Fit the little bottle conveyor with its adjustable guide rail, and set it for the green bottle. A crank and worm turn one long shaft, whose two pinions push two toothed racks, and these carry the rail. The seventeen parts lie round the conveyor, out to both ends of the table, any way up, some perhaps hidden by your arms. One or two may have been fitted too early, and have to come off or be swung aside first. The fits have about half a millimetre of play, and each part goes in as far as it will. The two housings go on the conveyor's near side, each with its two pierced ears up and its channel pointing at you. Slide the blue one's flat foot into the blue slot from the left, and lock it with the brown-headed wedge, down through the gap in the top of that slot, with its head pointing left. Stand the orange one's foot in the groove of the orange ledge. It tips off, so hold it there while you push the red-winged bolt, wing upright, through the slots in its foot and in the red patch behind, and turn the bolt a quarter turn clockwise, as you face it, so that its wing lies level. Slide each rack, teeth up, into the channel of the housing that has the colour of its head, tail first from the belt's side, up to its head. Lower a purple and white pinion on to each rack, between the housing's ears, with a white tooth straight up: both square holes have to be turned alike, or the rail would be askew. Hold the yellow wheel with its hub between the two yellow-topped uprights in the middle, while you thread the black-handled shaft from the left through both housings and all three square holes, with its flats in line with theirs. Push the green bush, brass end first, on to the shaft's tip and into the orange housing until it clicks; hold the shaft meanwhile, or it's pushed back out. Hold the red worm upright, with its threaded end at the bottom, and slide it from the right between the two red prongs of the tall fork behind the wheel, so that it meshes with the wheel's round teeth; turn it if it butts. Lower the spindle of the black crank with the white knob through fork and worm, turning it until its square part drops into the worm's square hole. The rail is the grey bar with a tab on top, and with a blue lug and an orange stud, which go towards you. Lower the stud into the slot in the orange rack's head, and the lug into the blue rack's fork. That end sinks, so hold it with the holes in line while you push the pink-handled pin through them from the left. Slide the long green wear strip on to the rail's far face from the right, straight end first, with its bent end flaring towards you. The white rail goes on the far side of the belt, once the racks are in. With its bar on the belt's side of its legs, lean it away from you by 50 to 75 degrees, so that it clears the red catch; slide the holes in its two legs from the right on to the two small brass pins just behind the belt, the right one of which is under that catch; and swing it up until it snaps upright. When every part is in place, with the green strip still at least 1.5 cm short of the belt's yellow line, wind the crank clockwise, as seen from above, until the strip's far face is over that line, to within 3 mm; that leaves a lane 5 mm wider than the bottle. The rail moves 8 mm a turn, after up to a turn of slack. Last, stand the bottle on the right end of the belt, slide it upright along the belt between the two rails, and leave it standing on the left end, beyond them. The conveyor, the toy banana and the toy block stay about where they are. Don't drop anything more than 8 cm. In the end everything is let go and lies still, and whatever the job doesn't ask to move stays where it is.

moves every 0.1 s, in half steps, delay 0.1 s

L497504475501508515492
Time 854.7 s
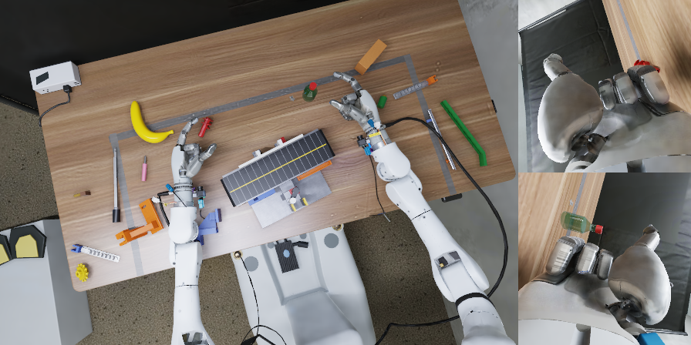C584 R555747333402495519485456412095e629725206 L466746299581494558450545575096e464723155

L493510450503514527492
L486516434501516535490
L486520432500518535494
L486518432501518535492
L484518432501518535495
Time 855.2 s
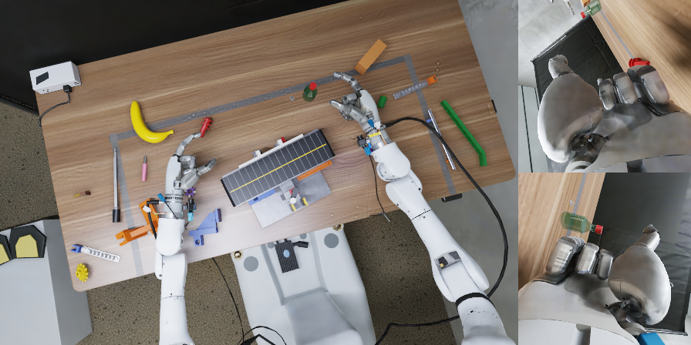C584 R555747333402495519485456412095e629725206 L465748287587513547452531582080e457720149

L484520432500516535491
L483520432500516535494
L486516432501518535500
L486516432501518535500
L484516432501518535500
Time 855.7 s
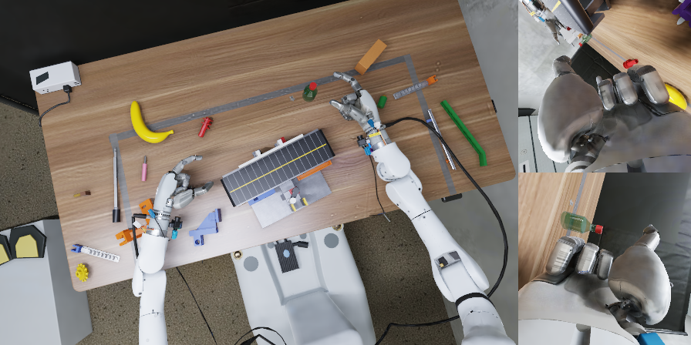C584 R555747333402495519485456412095e629725206 L463751270585541533459513590069e449712141

L484518432501518535500
L486516432501518535500
L486516434500516535500
L488514433500518535500
L491516431501518535500
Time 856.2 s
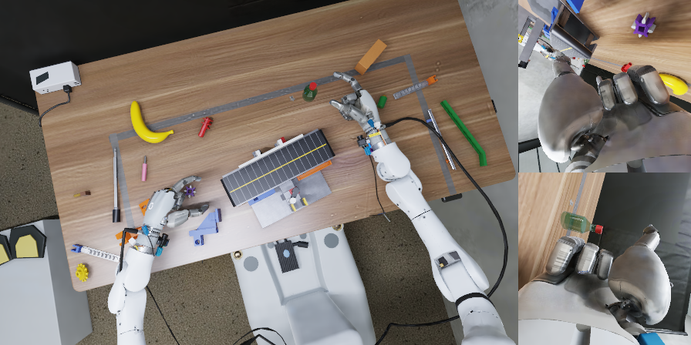C584 R555747333402495519485456412095e629725206 L460754254574564521472501596069e443704135

L492512456500510520500
L495510460499510516500
L498510459500512520500
L495508460500510520500
L497508471500506512500
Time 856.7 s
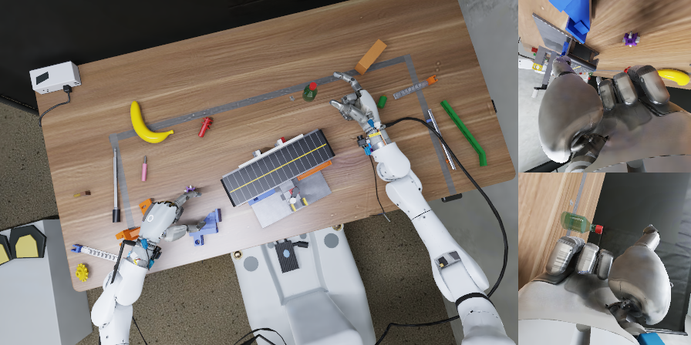C584 R555747333402495519485456412095e629725206 L458756246563576516481495598069e439698131

L506516481499506508500
L510518488499504506500
L509514494
L509514494500502502500
L509514494501502504500
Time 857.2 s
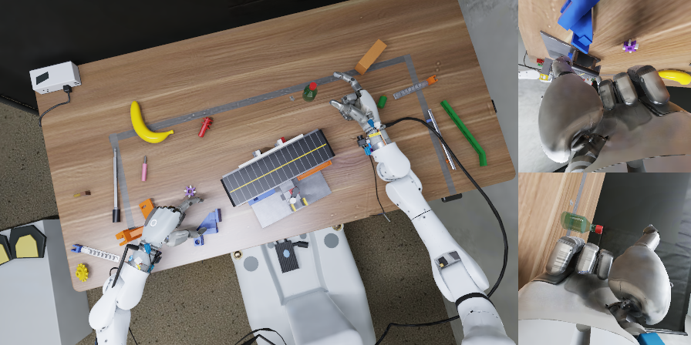C584 R555747333402495519485456412095e629725206 L460760242558580514485494599069e439696129

L509514494
L509512494500502502500
L507508495
L504504499
L504502499
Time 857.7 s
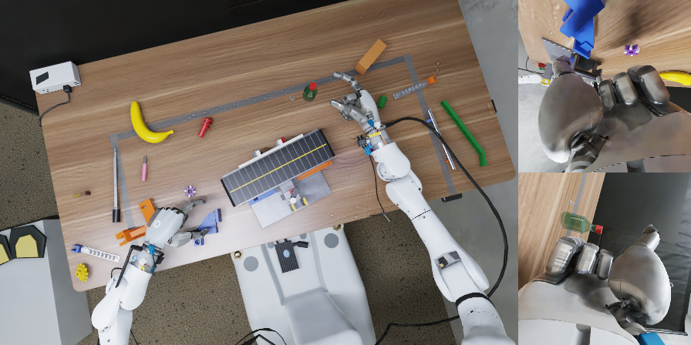C584 R555747333402495519485456412095e629725206 L461762241556581514486493599069e439697129

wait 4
L514520503498500500500
L525532507496500499500
L525526509
L519516510
L517518509
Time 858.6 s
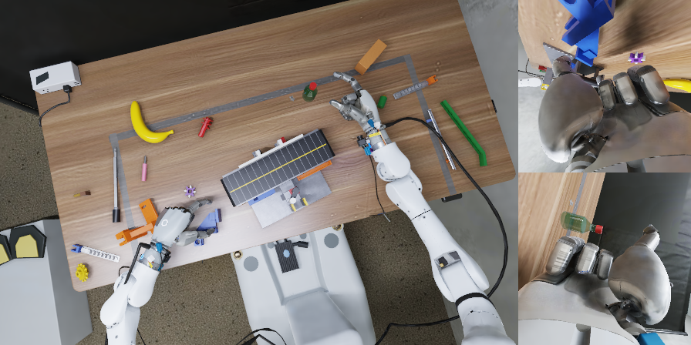C584 R555747333402495519485456412095e629725206 L465767242557582512486495599069e441700129

L515520507
L511514506
L507508505
L507510505
L507512505
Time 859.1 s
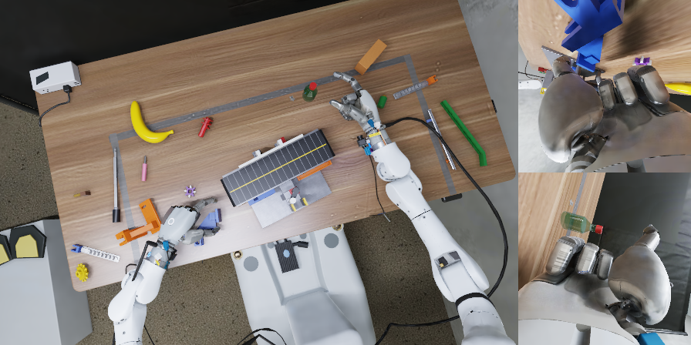C584 R555747333402495519485456412095e629725206 L468771242557581512486495599069e442703130

L507512505
L507510505
L504506503
L502502502498500498460
L500502502498500498460
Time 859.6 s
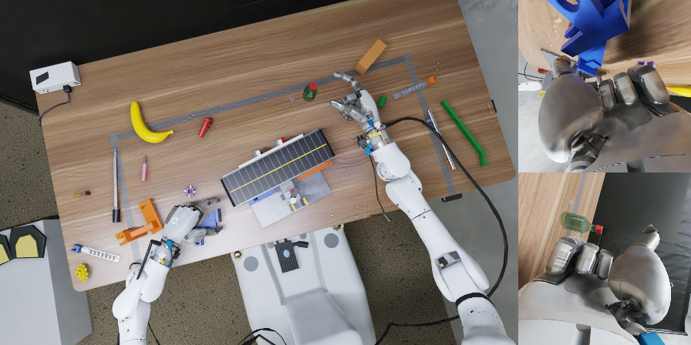C584 R555747333402495519485456412095e629725206 L470773243557581511486496599043e443704131

L500500502500500500460
L500500502500500500465
L500500502500500500465
L500500500500500500465
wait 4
L498470500500496500490
L498440500500492500490
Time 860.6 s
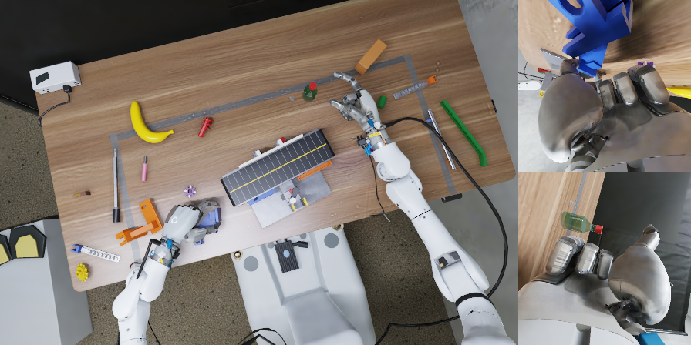C584 R555747333402495519485456412095e629725206 L470773243557581512485496599038e443703130

L498446487500480500490
L499476471498470502490
L509502455492466499490
L513508452491466496490
L514510458493464497490
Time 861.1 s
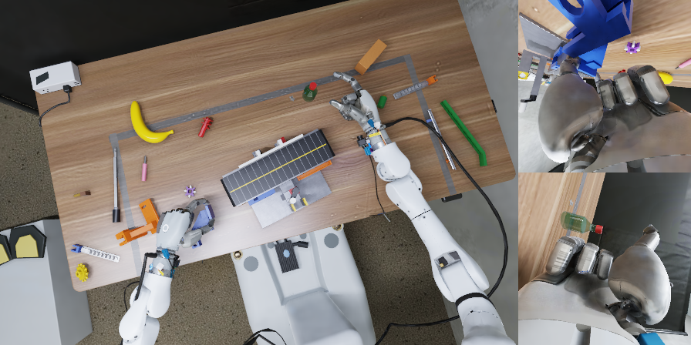C584 R555747333402495519485456412095e629725206 L465760243551581530457494590038e442693114

L511510463495462495490e536502428
L508506471495462495490e543518435
L499502482497460495490
L498498491501460496490
L497498495501460496490
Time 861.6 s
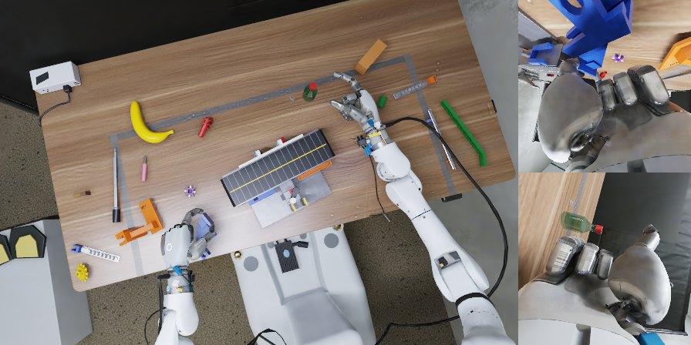C584 R555747333402495519485456412095e629725206 L463761239540582541431497573038e449694102

L492500500501460496490
L488494510505460497490
L487500514505460497490
L487504516505460497490
L491496517504478499490
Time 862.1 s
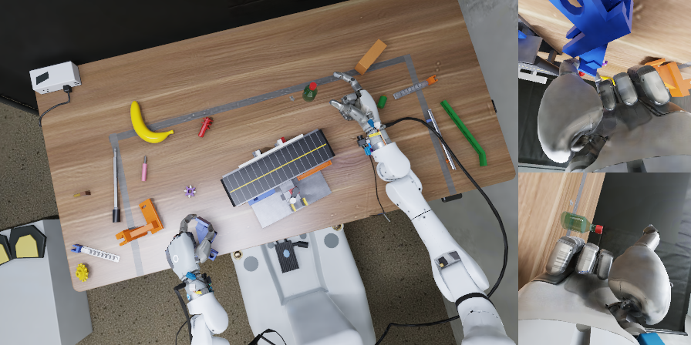C584 R555747333402495519485456412095e629725206 L460765237524582552410498544038e460705099

L497496518504492499490
L496506511
L499516504
L497514504
L499512504
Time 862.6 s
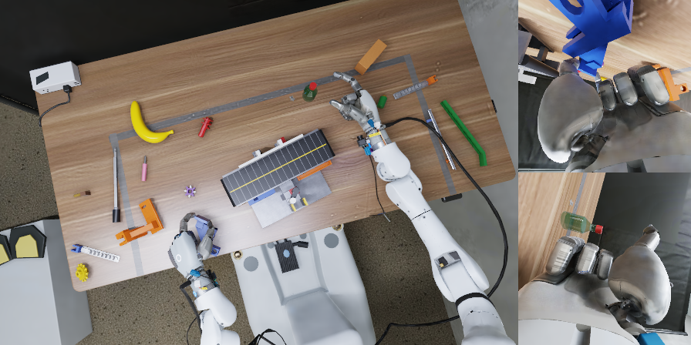C584 R555747333402495519485456412095e629725206 L459767239521581554407499538038e464711101

L499512504
L499512504
L497506504
L499502504
L499498504
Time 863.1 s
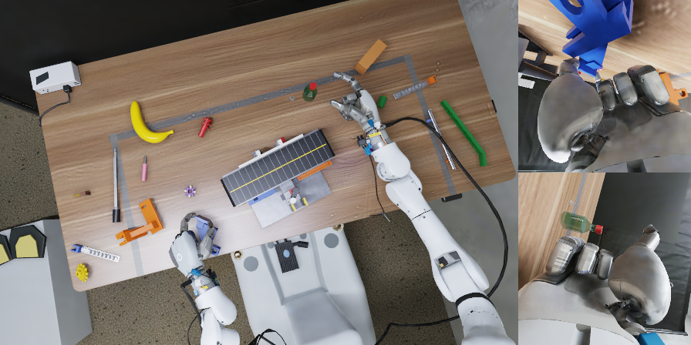C584 R555747333402495519485456412095e629725206 L459771239521581554407498538038e465712102

L499496504
L499496504
L499496504
L499496504
L499496504
L499496504
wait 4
L500506500500498500490
L500512500
L500514498
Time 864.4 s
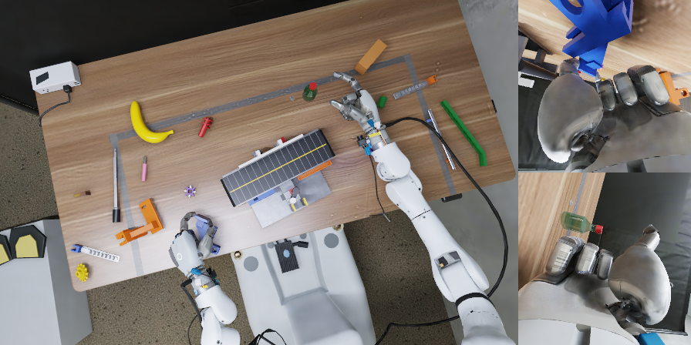C584 R555747333402495519485456412095e629725206 L459771239520581555407498537038e465712102

L498512498
L498512500
L500514498
L500514500
L500508500
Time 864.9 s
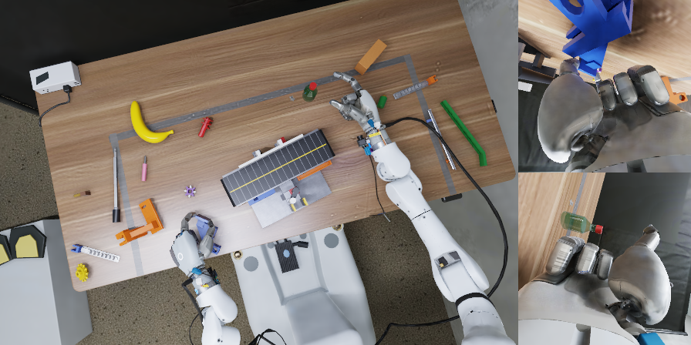C584 R555747333402495519485456412095e629725206 L459773239520581555407498537038e466713102

L500508498
L501508496
L501508496
L501508496
L501508496
L501506496
L501506496
L501506496
L501506496
L501506496
L501506496
L501506496
L501506496
L501504496
L501504496
L500504498
L500504498
L500502498
L500500500
L500502500500500500524
L500502500500500500524
L500502500500500500521
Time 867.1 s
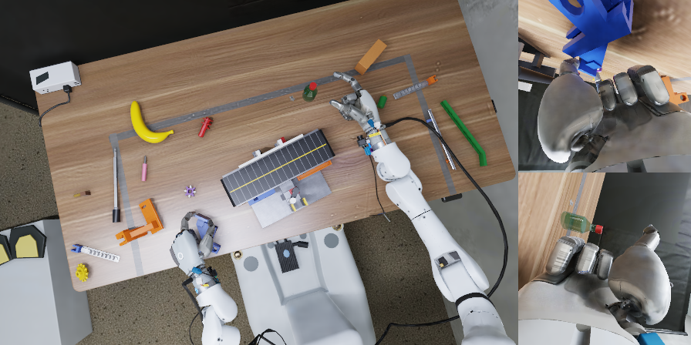C584 R555747333402495519485456412095e629725206 L459775239520581555407498537054e466713103

L499492504
L501492504
L501492504
L499492504
L497480495
L494468489
L490450478
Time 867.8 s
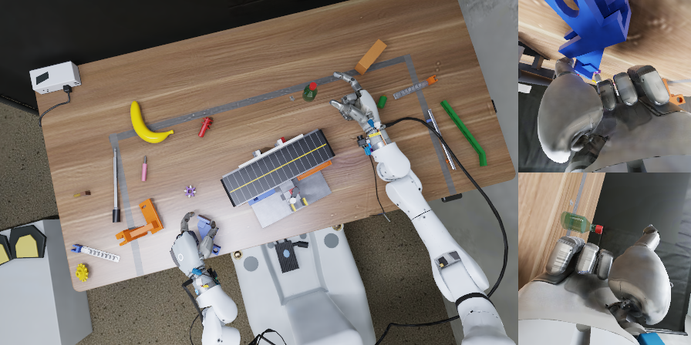C584 R555747333402495519485456412095e629725206 L459774238520581554407499537057e466712102

L489438471
L496456481
L503482493
L504490503
L500484508
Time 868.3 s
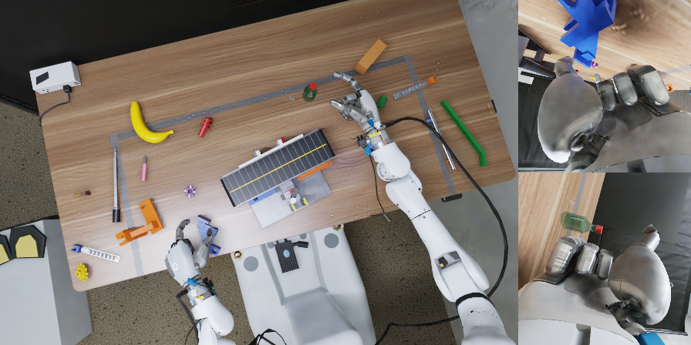C584 R555747333402495519485456412095e629725206 L457768233520582554407499537057e464707096

L500484508
L500484508
L500484510
L500484510
L499486508
L499486508
L499486508
L499486508
L499486508
L499490506
L499492504
L500494502
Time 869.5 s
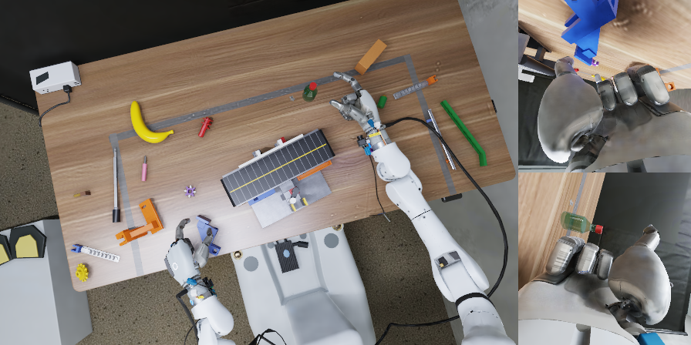C584 R555747333402495519485456412095e629725206 L457766234520581555407498537057e464707096

hold
hold
hold
L503498494498512510500
L509496487495526517500
L512500478490532520496
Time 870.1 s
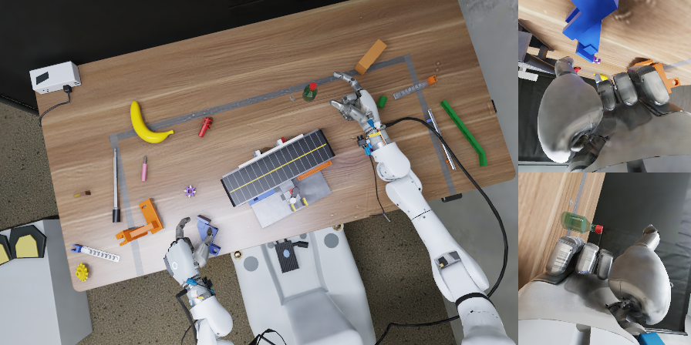C584 R555747333402495519485456412095e629725206 L458764234520581555409494542057e462705096

L513506472490534522500
L515508472490534522500
L514510470488534522500
L515510472488534522495
L516510470488534522495
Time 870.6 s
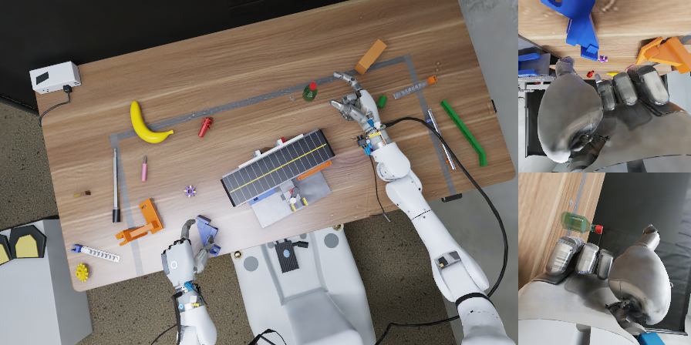C584 R555747333402495519485456412095e629725206 L460762230517588544430480568052e450689096

L516512470488534522500
L516510470488532522500
L516512468488532520500
L516510468488532520500
L512512468488532520500
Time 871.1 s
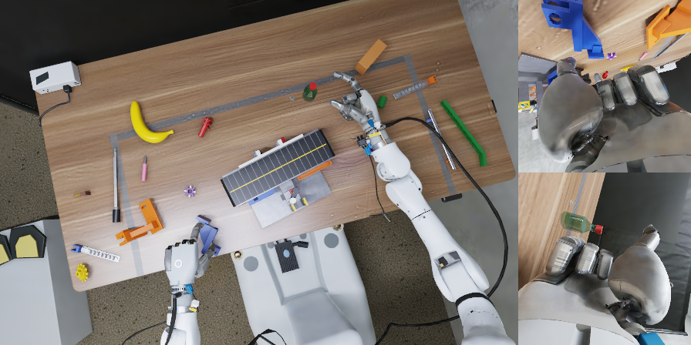C584 R555747333402495519485456412095e629725206 L464760226509594534457473586050e444677098

L512510468488532520500e497478493
L510510469488532520500e501484492
L507504473492530521500
L504502476492530521500
L509504473490530520500
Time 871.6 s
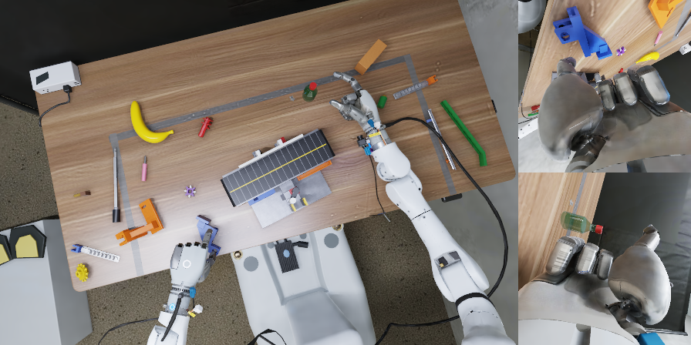C584 R555747333402495519485456412095e629725206 L467760221501596526486474596050e442672098

L509504475490530520500
L511502476490530520500
L510502478492530521500e497498504
L510500480492532521500e497500506
L507494487494530521500
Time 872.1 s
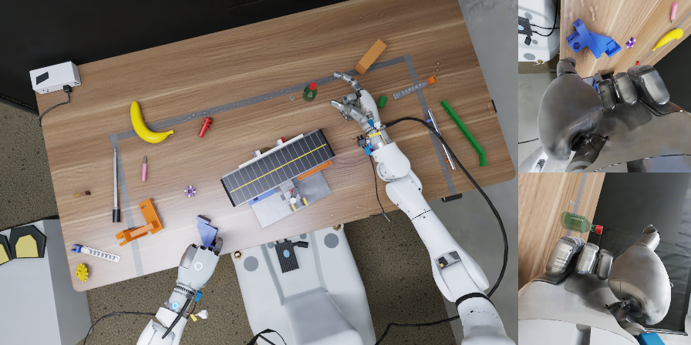C584 R555747333402495519485456412095e629725206 L470760216489597520518482597050e441668100

L503490493496530522500
L505506493495520513500
L503514496497510506500
L498520498497506504500
L498520498e499516506
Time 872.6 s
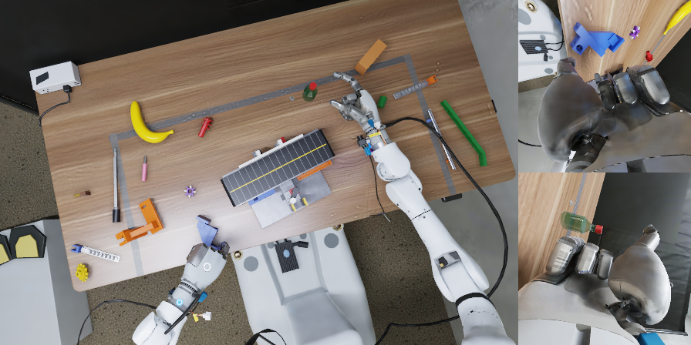C584 R555747333402495519485456412095e629725206 L471760214481596520537488592050e439667104

L498518500497504504500e501520504
L493512507
L490502512502502502500
L495504503
hold
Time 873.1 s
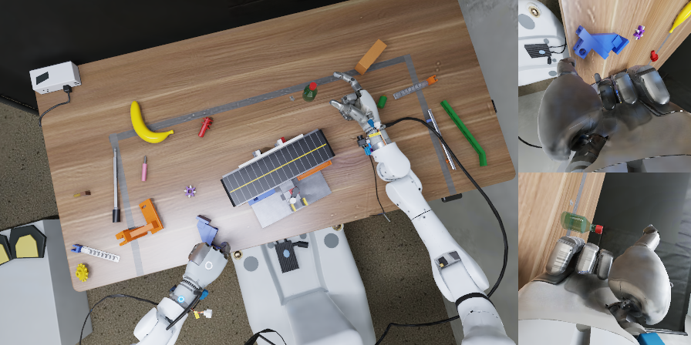C584 R555747333402495519485456412095e629725206 L471763214480596520540490591050e439669105

hold
hold
L494522501502500498500
L491540502505500497500
L491534504
L492524509e500520510
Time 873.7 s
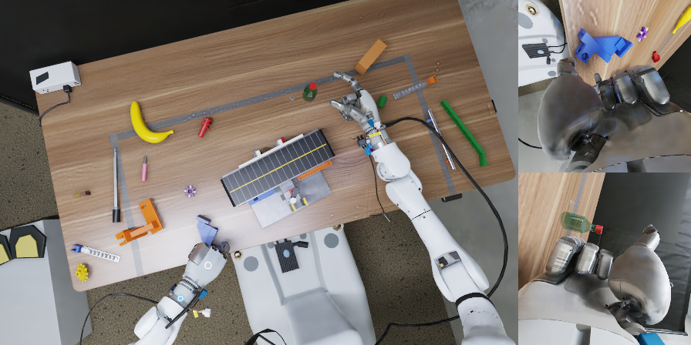C584 R555747333402495519485456412095e629725206 L470768214481596521540488591050e438670107

L494522511e501526506
L489516514
L486508522
L492508511
L495510505e507528495
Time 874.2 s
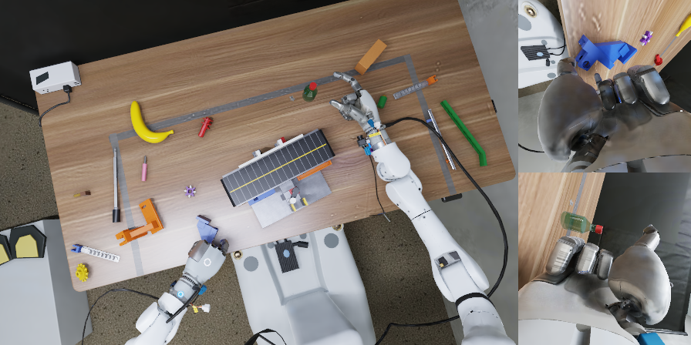C584 R555747333402495519485456412095e629725206 L469773215481596521540488591050e438674110

L495512505e510536492
L491508515
L488502522
L494504509502500498460
L497500506502500500460e507516495
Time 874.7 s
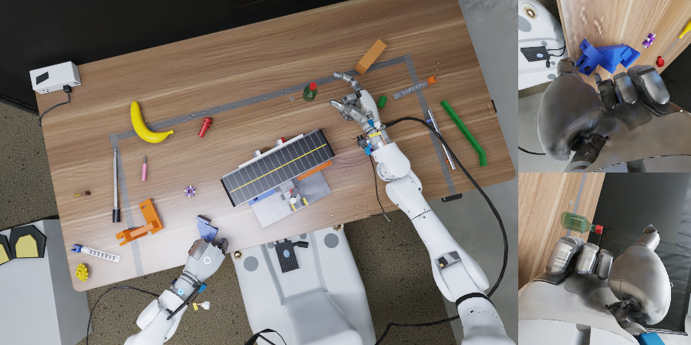C584 R555747333402495519485456412095e629725206 L469777216481596522541487591036e438678110

L496500501500500500478e508516491
L500500502500498500483
L498500502500498500483
L500500500500500500483
hold
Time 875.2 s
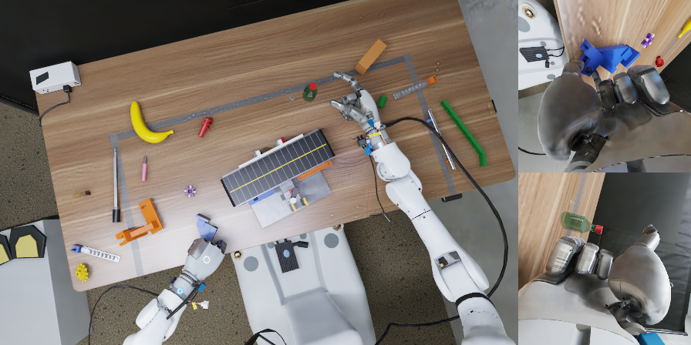C584 R555747333402495519485456412095e629725206 L468776217481596522541487590020e439680109

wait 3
R519500477505498497500 L500478500500498498490
R537502454507498495500 L502454500501498496490
R544508449505498495500 L504452499
R519510441508496491500 L513464494498494487490e515514476
R497504430512496490500 L517466497498492479490e514518480
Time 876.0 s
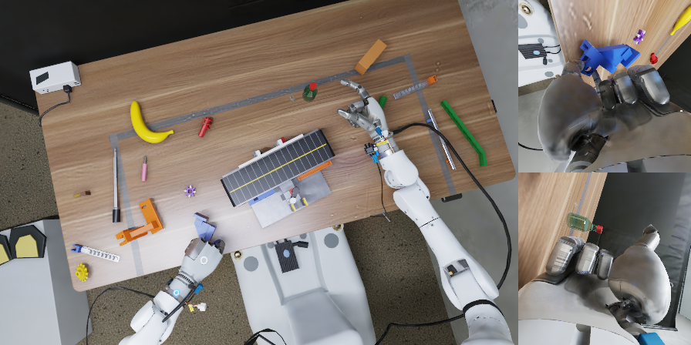C584 R560747324402498517485462409095e635725199 L469768216485597521539486591020e440679106

R486502422514494490500 L513456507501490476490
R490506445507496493500 L500468510503492486490
R488508447507496493500 L503476505501492486490
R481502437510496492500 L510474502500490480490
R476502424512494490500 L509468504500490478490
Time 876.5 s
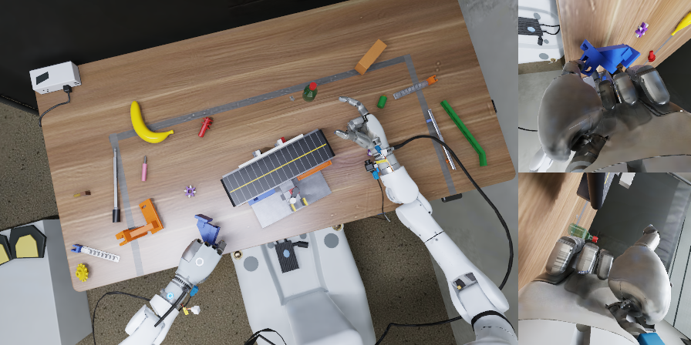C584 R557746309401503514485472405095e641725191 L472760218501598521529480593020e442681103

R484504446507496493500 L506480501501494486490
R486504446507496493500 L506480503501494486490
R481502437512496492500 L510474502500490480490
R476502424512494490500 L511468504499490475490
R483506448507496493500 L506480501499494484490
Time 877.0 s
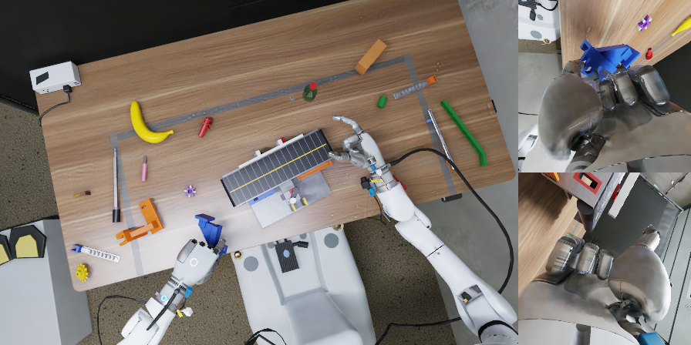C584 R553746296401509512487482402095e644724185 L475754219514597522520476595020e443682102

R483502448507496495500 L506484501499494485490
R479500439510496492500 L512478502500492480490
R474500424512494490500 L514474501500490478490
R485502448507496493500 L508486500499492485490
R485502448507496495500 L508488500499492485490
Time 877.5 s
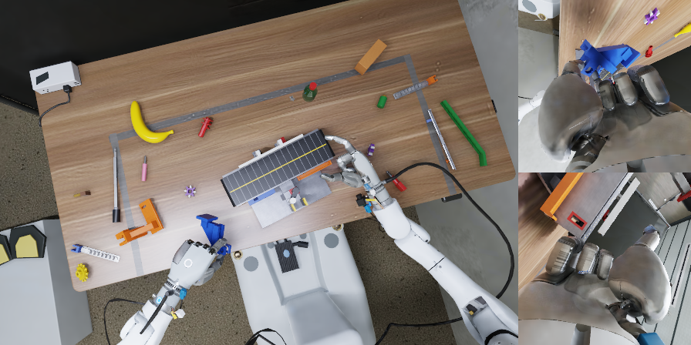C584 R548746282401515509490492401095e648723178 L477748219528593523510474596020e444683101

R481498437512496492500 L512482502500492480490
R476498424514494490500 L516480503501492476490
R483502448507496495500 L508488501499494484490
R485502448507496495500 L507488503501494486490e510514492
R481498439512496492500 L511486504500492480490e512516490
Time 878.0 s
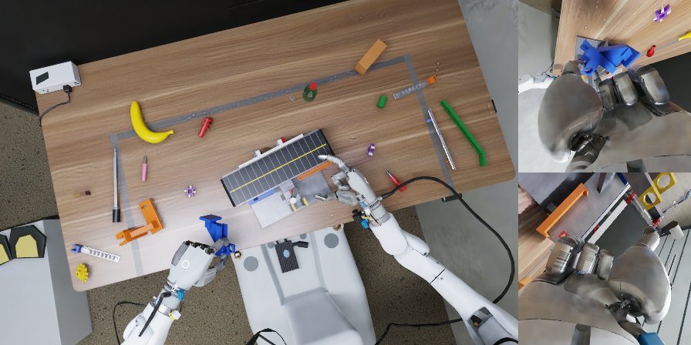C584 R543745268402520508493503400095e650722172 L480744220542588525500473596020e445684100

R475498426512494490500 L513486505501490476490
R483502448505496493500 L506490503501492486490
R483502448507496495500 L507492503501492486490
R479500439512496492500 L511490504500492480490
R473500426512496492500 L516492503501490476490
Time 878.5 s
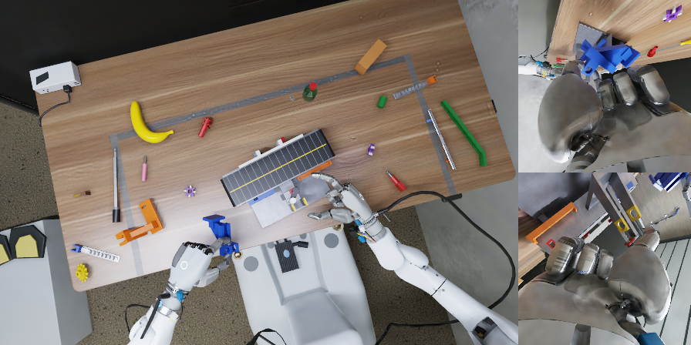C584 R539745255404526506497512401095e652721167 L483742221553580527490474596020e447687099

R483500450507498495500 L505494505501494484490
R479502451505496495500 L507496505501494484490
R470502445510496492500 L509496508500492480490
R462500432512496492500 L513498505500490478490
R476500455507498495500 L507496503501492486490
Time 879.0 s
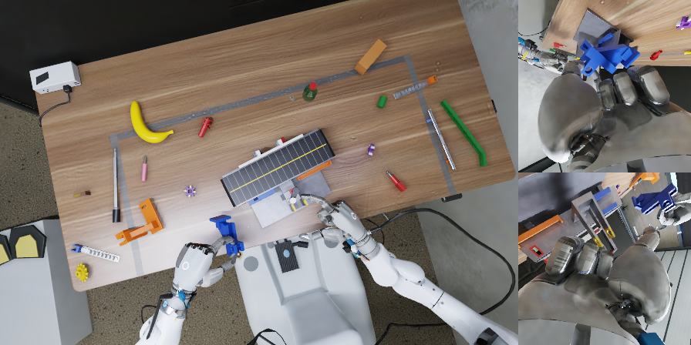C584 R532745241406533506501521402095e652720162 L486742221564570531479477595020e449690099

R462508472502498498500 L509500506500490480490
R445516481502498498500 L515502507501488472490
R452512485 L513506505500492478490
R478504496 L510504510501490476490
R496502501 L514506511502486468490
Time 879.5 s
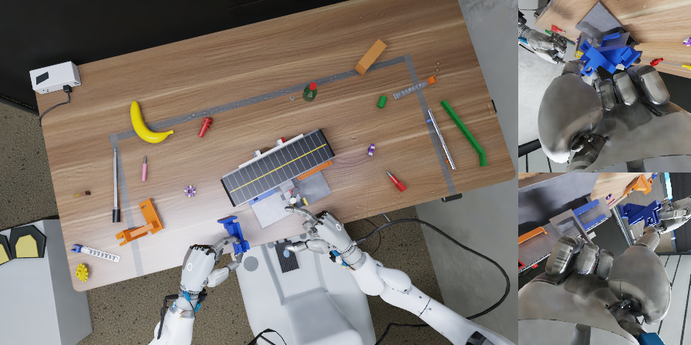C584 R523747234406534505504524403095e647723160 L489743222574558536468483593020e453696098

L521514508501484464490
L516510513503484464490
L515510515503484464490
L513512517502484466490
L506504513502490480490
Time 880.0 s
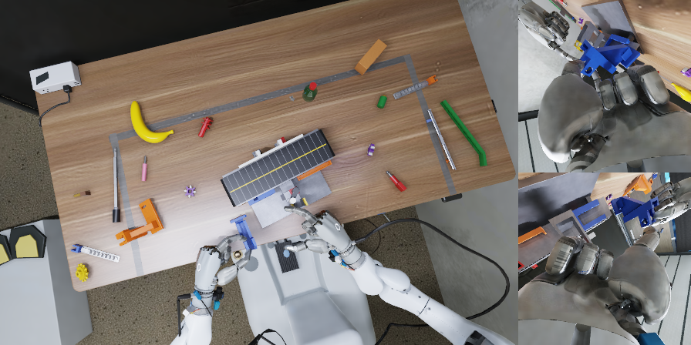C584 R523747234406534505504524403095e647723160 L495747223583534545454495588020e460706099

L497502516502496490490
L493502517
L495508515501498496490
L493504515
L495504515
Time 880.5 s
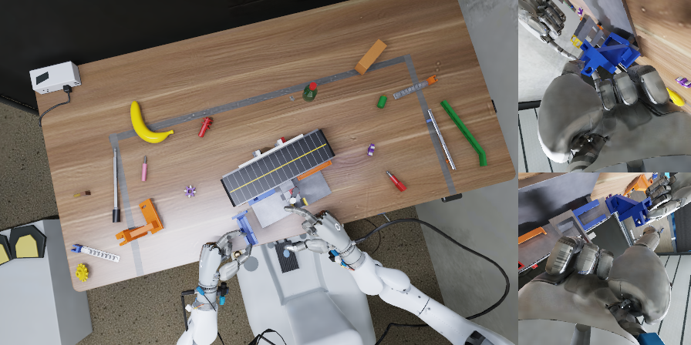C584 R523748235406534505503524403095e647723160 L494749226583527548450498587020e464711101

L495504515501498496490
L496504511
L499502506
L499498504
L502496500
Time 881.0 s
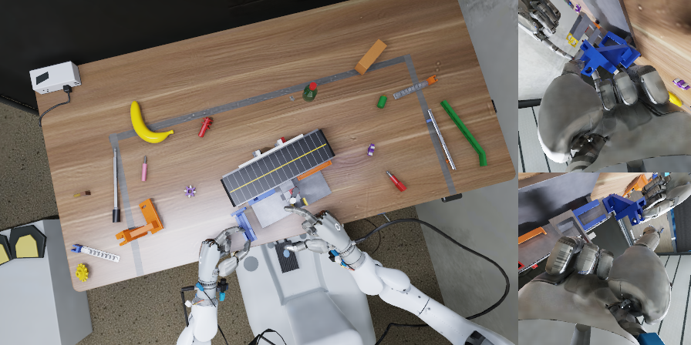C584 R523748235406534505503524403095e647723160 L493751229583526549449499586020e464713104

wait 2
L503498507
L504500511
L503500517
L501500515
L504500511
L509500508500498502490
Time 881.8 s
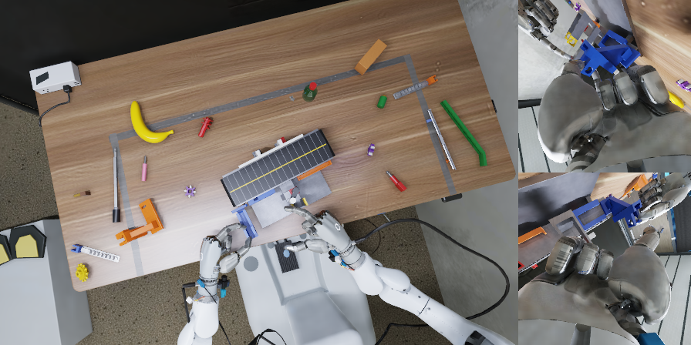C584 R523748235406534505503524403095e647723160 L494751231583525549449499586020e465714105

L507500505
L504496503
hold
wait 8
L504500503
L507500503
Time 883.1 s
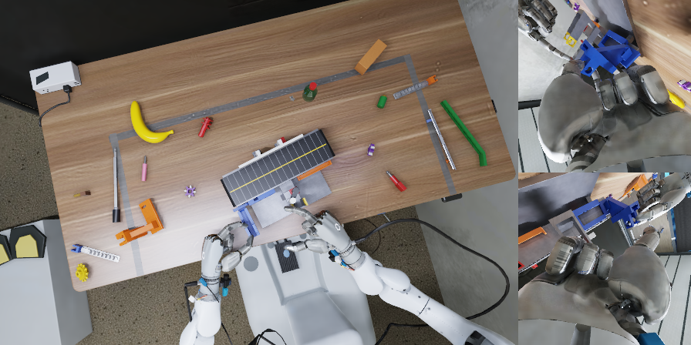C584 R523748235406534505503524403095e647723160 L495751232583526550449499586020e466714105

L511498504
L511498504
L507498503
L506500503
hold
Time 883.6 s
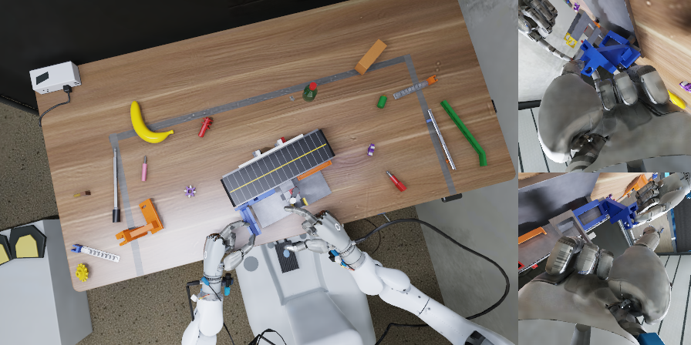C584 R523748235406534505503524403095e647723160 L497751233583526550448499586020e466715105

hold
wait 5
L507500503
L515500507
L513498507
L513500507
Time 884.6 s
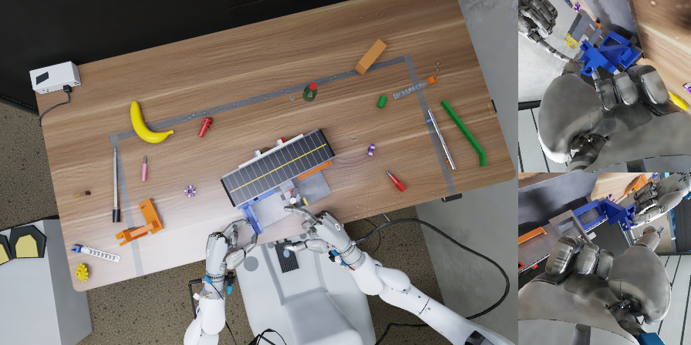C584 R523748235406534505503524403095e647723160 L498751234583526550449499586020e467716105

L513500507
L513500507
L513500507
L515500507
L517500507
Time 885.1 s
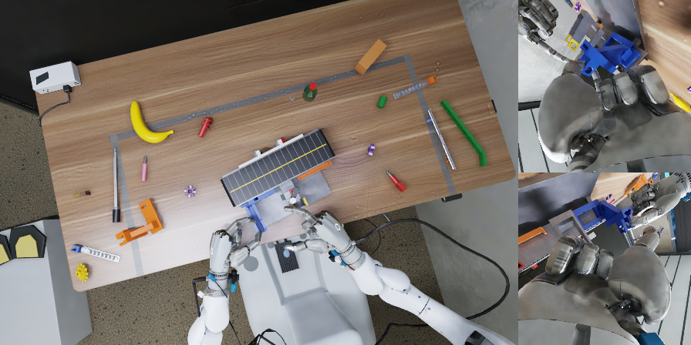C584 R523748235406534505503524403095e647723160 L501751235583526550449499586020e468717106

L511500506
L506502503
hold
hold
hold
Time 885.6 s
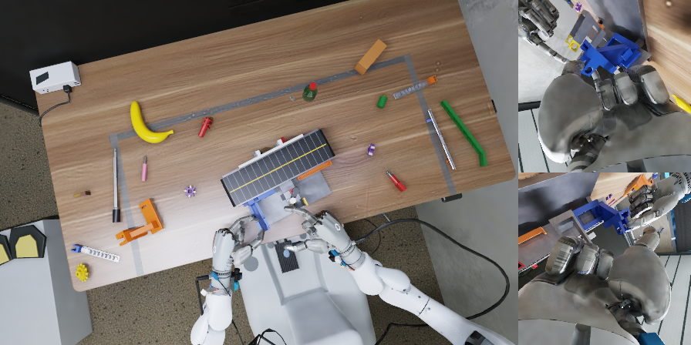C584 R523748235406534505503524403095e647723160 L503750236583526550449499586020e469717106

L500502500500500500524
L500502500500500500524
L500500500500500500518
L500500498
hold
hold
